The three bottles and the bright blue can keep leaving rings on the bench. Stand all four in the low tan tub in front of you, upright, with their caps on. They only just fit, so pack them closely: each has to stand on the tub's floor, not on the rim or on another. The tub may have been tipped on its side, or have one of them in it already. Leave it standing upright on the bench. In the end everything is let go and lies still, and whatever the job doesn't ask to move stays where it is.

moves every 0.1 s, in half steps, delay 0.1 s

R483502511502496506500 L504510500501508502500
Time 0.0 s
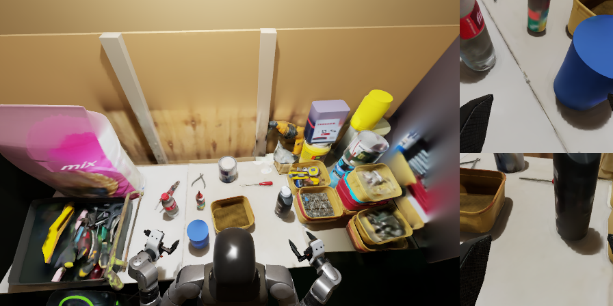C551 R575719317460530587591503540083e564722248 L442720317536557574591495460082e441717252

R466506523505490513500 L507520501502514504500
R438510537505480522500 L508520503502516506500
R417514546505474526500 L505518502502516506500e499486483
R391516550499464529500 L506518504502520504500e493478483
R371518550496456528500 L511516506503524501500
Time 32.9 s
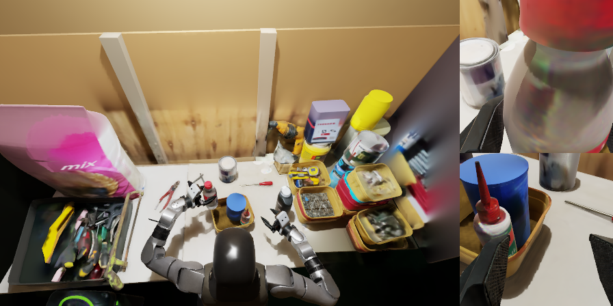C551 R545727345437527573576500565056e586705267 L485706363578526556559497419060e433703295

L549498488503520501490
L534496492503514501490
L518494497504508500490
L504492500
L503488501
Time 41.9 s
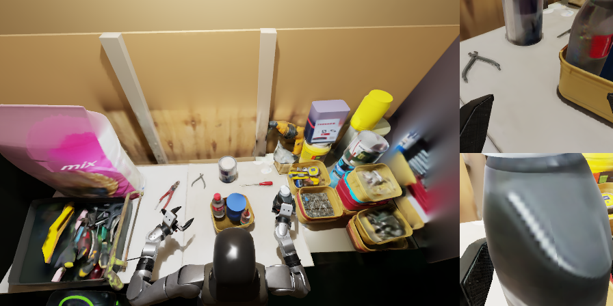C551 R569722364523505597597497477072e570725275 L455726345561526574577498437081e429703265

R410376473544468475490e507496491
R393362467550460470490e509494501
R389356462549458466490
R388358460545458463490
R389358462541456463490
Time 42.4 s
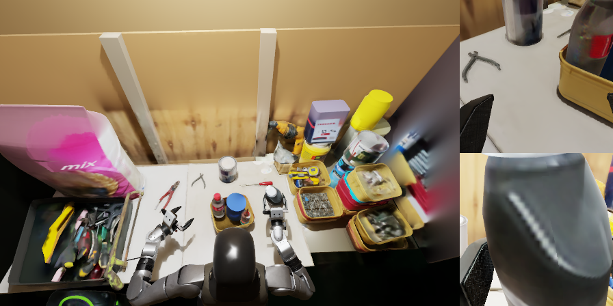C551 R550702358495482598598480501072e574722275 L455726345561526574577498437081e429703265

R390360462536454463490
R393368463526454465490
R396376466518454466490
R411398470507458471490
R427422476498464475490
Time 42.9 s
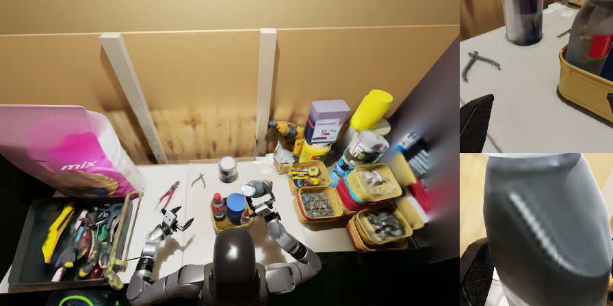C551 R524675352453472584581449529072e579711292 L455726345561526574577498437081e429703265

R451452486491476484490
R467464494491482493490
R478474500491488499490
R482470499494490500490
R472478495486484504490e492464523
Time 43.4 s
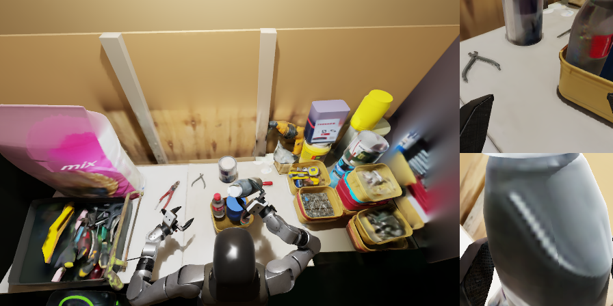C551 R512669348434487574565442549072e578699304 L455726345561526574577498437081e429703265

R461486490480480504490e487466525
R448510485466476512490
R441530479458474520490
R439562474453474527490
R441576473450478532490
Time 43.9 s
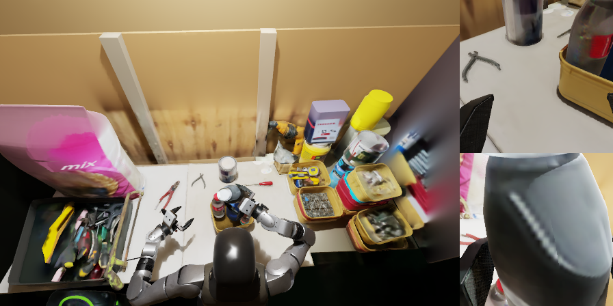C551 R500676343421503561555460573072e573698309 L455726345561526574577498437081e429703265

R447574472458484533490
R452560473468488533490
R466538486481496527490
R470552485480492515490
R479552487483492501490
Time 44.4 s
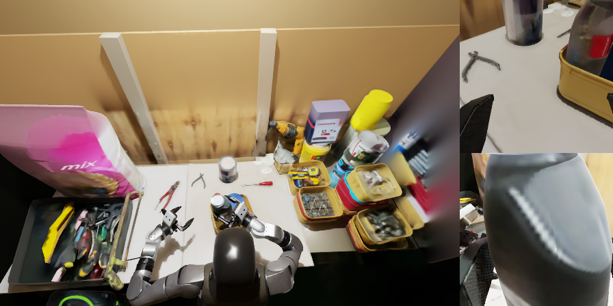C551 R491688338415496552552494585073e566715305 L455726345561526574577498437081e429703265

R490548496486496493490
R499546509490504487490
R503546512490504487490
R504544514489504485490
R504544514489504485490
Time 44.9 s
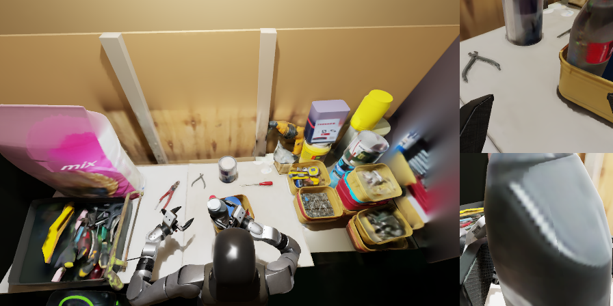C551 R488689334412492547547499588073e565718303 L455726345561526574577498437081e429703265

R504546516489506485490
R504544516489506485490
R504544516489506485490
R504544516489506485490
R505544517489506485490
R504544516489506485490
R504544516489506485490
R500500500500500500490
hold
R501504502
R502508504
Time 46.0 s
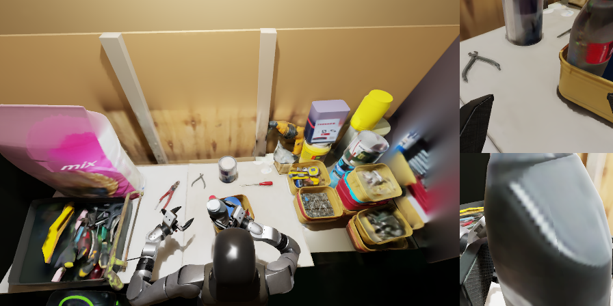C551 R488689334412492546546498589073e564718303 L455726345561526574577498437081e429703265

R502508506
R500508506
R500508506
R500508506
R500498504
R500490504
R502484504
R503478503
R503480501
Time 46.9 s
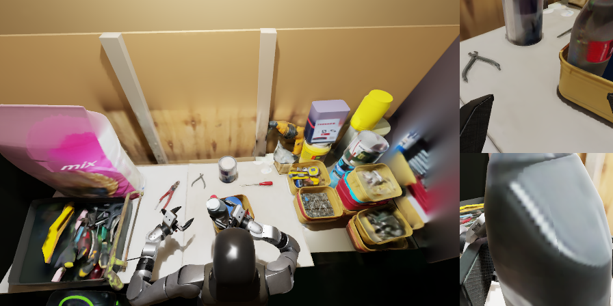C551 R488689334412495547547498588073e564717305 L455726345561526574577498437081e429703265

R502478499
R501460497508500514490
R500460496508500514490
R500460496508498514490
R500460496508498514490
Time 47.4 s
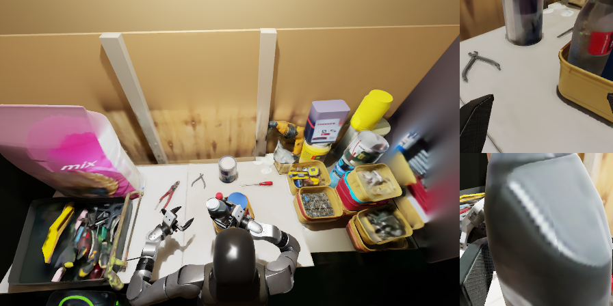C551 R488692335412500548548499588073e564716305 L455726345561526574577498437081e429703265

R500466496507498510490
R498480496505500507490
R498490496
hold
hold
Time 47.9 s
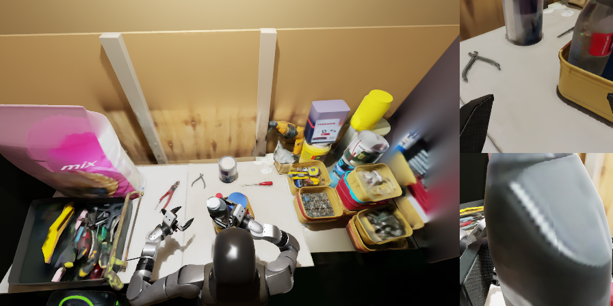C551 R488687334412494547547499588073e564716306 L455726345561526574577498437081e429703265

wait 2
R508500514500506500490
R518500527500514500490
R527498538499520503490
R532496545500522504490
R523510534501516502490
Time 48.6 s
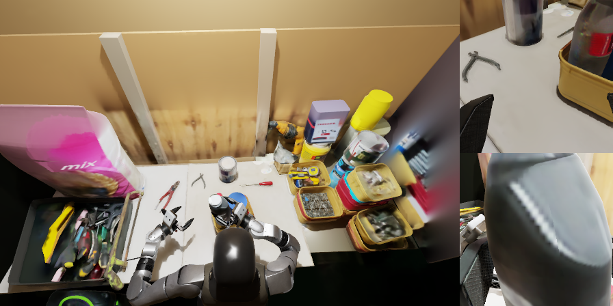C551 R490687338415494552552500585073e564716305 L455726345561526574577498437081e429703265

R513526521503510501490
R506538508
R502540504
R501536502
R500536500
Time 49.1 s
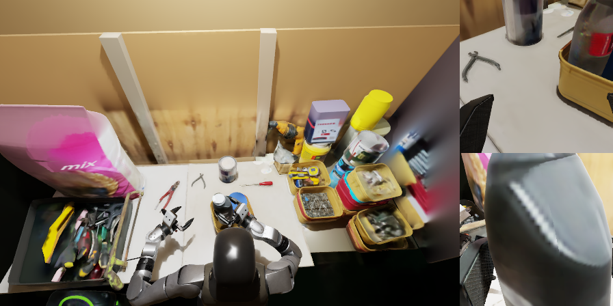C551 R493694341418493557557501582073e566720300 L455726345561526574577498437081e429703265

R500522500
R500506500
R499496498
hold
hold
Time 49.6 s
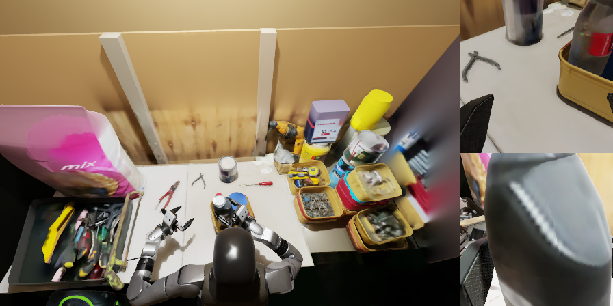C551 R493698341418493557558500582073e566722296 L455726345561526574577498437081e429703265

R499520498
R501540497
R503556501
R501558502
R499554498
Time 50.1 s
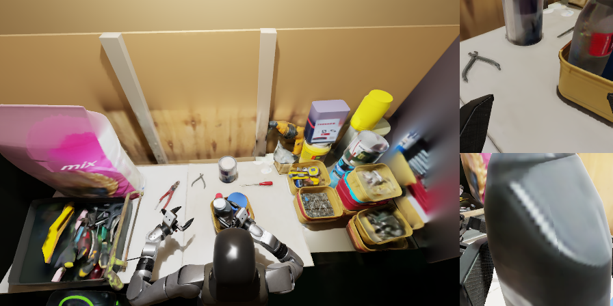C551 R493705341419494558558501582073e567724291 L455726345561526574577498437081e429703265

R498556496
R498552496
R497548497
R496540495
R497534493
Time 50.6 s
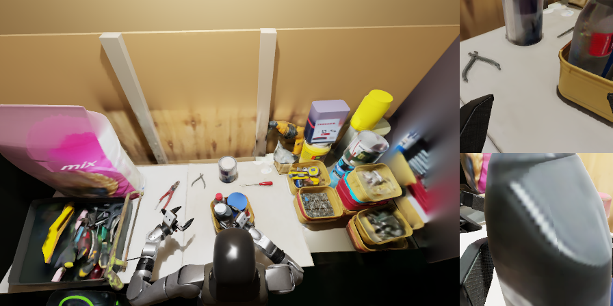C551 R494718342419494558558500581073e566727285 L455726345561526574577498437081e429703265

R497530493
R497528493
R495518493
R497516493e491506489
R498516494e493506490
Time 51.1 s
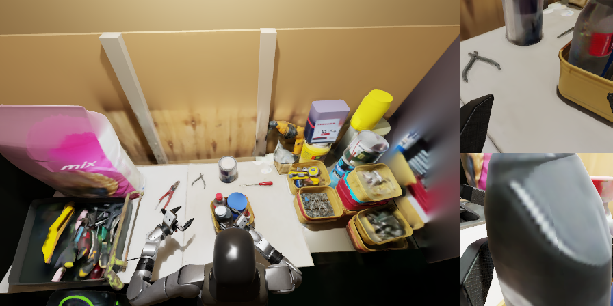C551 R494722342419490558558499581073e564728283 L455726345561526574577498437081e429703265

R498516494495498498490
R498516494495498498490
R498516494495500498490
R498516494494498496490
R496514495494498496490
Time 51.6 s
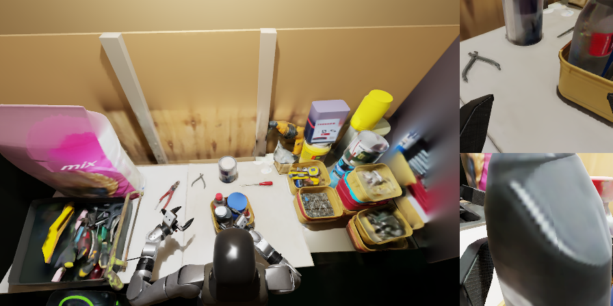C551 R494722341419489558558499581073e563729281 L455726345561526574577498437081e429703265

R496514495495498498490
R497512497
R498512496
R499512498
R499510498
R499508498
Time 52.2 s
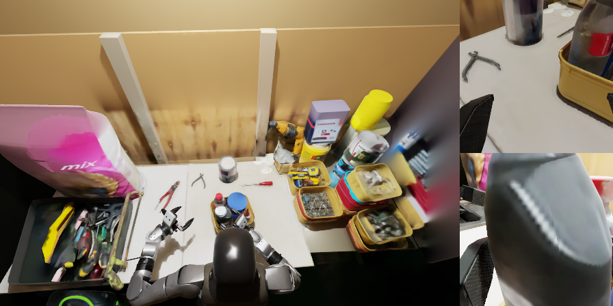C551 R494722341419489557558499582073e563729281 L455726345561526574577498437082e429703265

R499508498
R499508498
R500506500
R500506500
R500506500
R499506498
R500506500
R500506500
R500506500
R500506500
R500506500498500496514
R500506500498500496511
R500504500499500498507
R504474505508502508500
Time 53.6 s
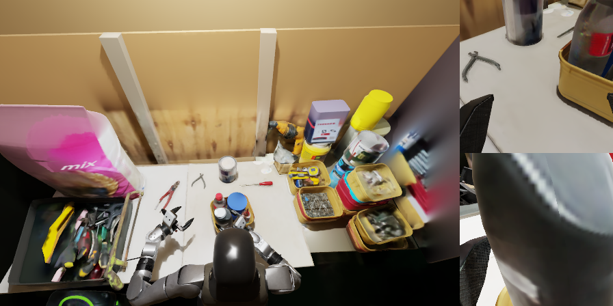C551 R493727340417496556556501583082e564729281 L455726345561526574577498437082e429703265

R502472506509502507500
R502480506506502504500
R521488489505502502500
R540496472
R563502454
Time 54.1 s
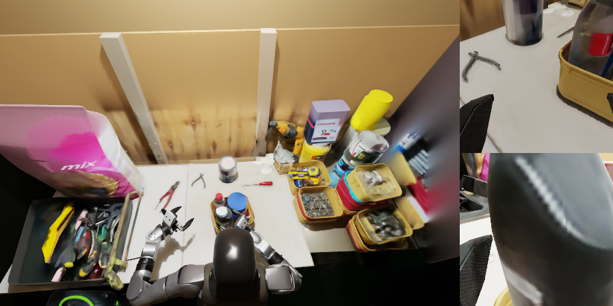C551 R495725339418493557558500582082e565728279 L455726345561526574577498437082e429703265

R575500447
R581496444
R579494445502500506500
R567494463502502504500
R555492481500504500500e517470463
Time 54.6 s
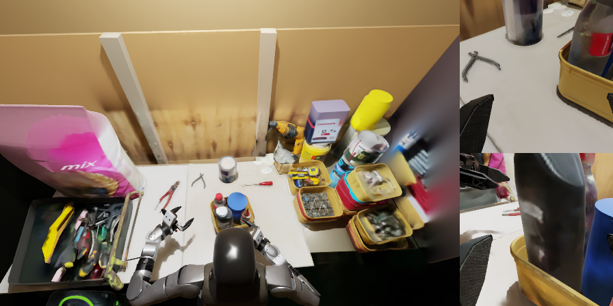C551 R512727327418494557557500582082e575720265 L455726345561526574577498437082e429703265

R545496498497506497500e514476477
R542498506493508494500
R539500510490510491500
R539502510488510492500
R540504512488512492500
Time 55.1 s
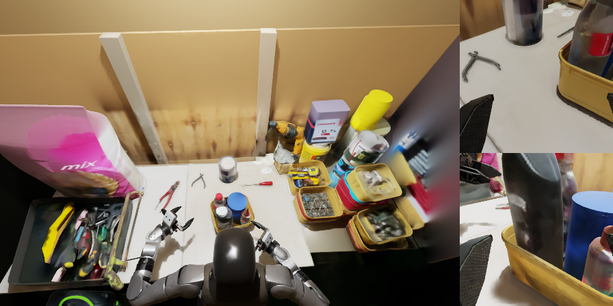C551 R521726326420498560560500580082e579714260 L455726345561526574577498437082e429703265

R540504512490512491500
R540504512490512491500
R540502512490510491500
R540504512490510491500
R540504512490512491500
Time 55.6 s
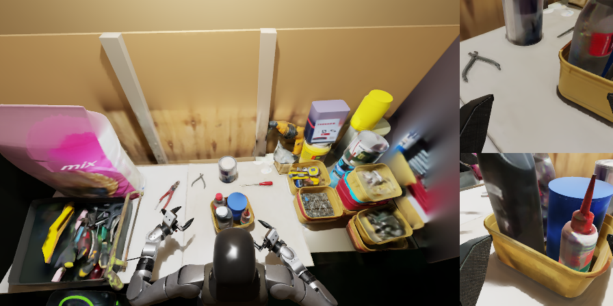C551 R529726328425508565565501576082e583707259 L455726345561526574577498437082e429703265

R540504513490512491500
R542502513490512491500
R542502513490512491500
R541502511490512491500
R540502513490510491500e504480494
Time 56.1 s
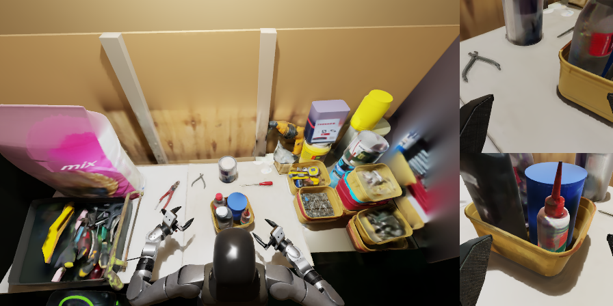C551 R536727330430517569570501571082e585701259 L455726345561526574577498437082e429703265

R540502513490510491500e504482494
R545502514489512489500
R549504512488512488500
R537502510492510490500
R523500508496506495500
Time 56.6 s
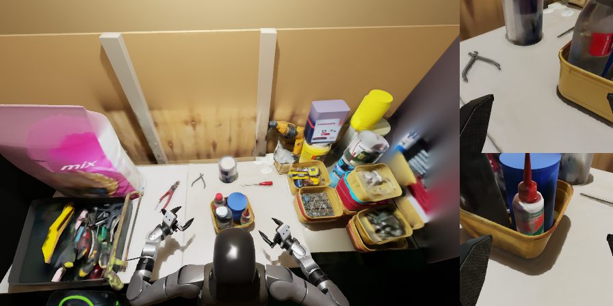C551 R544727332436527572575501566082e587696258 L455726345561526574577498437082e429703265

R513502505
R510504504
R512504503
R510504502
R510504502
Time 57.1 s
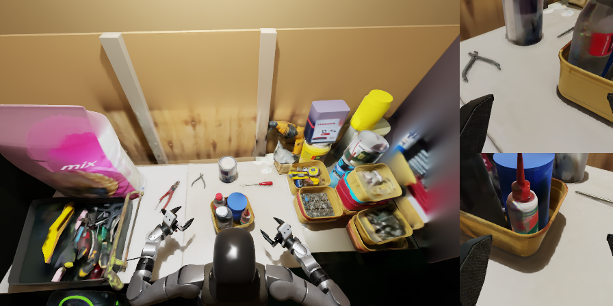C551 R545727332437528573576501565082e587695258 L455726345561526574577498437082e429703265

R505504502
R504502500
hold
hold
hold
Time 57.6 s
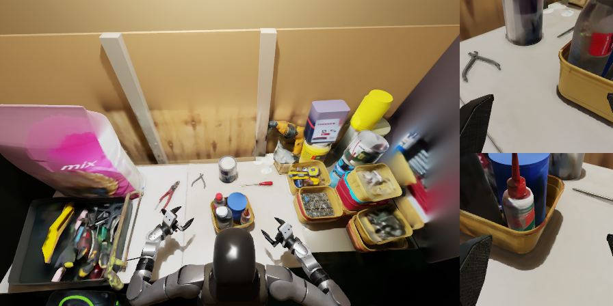C551 R546727332438529573576501564082e587695258 L455726345561526574577498437082e429703265

hold
hold
hold
hold
hold
